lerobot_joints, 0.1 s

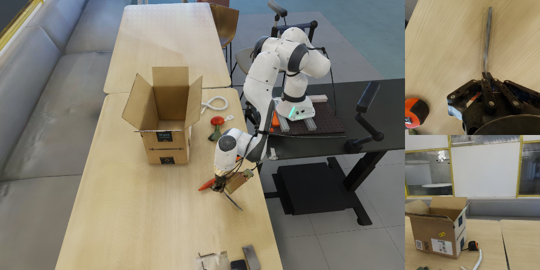R joints 41 46 7 -99 -10 145 105, 454 486 30, 1 1 -100, 79 61 1, 9. Camera 578 1097 1104, -4 -67 -74, -100 6 0
{"j1.pos": 40.6, "j2.pos": 46.1, "j3.pos": 6.8, "j4.pos": -98.8, "j5.pos": -10.0, "j6.pos": 145.2, "j7.pos": 105.4, "grip.pos": 10}

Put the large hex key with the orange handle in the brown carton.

{"j1.pos": 40.1, "j2.pos": 35.7, "j3.pos": 7.3, "j4.pos": -102.5, "j5.pos": -9.1, "j6.pos": 137.4, "j7.pos": 105.8, "grip.pos": 0}
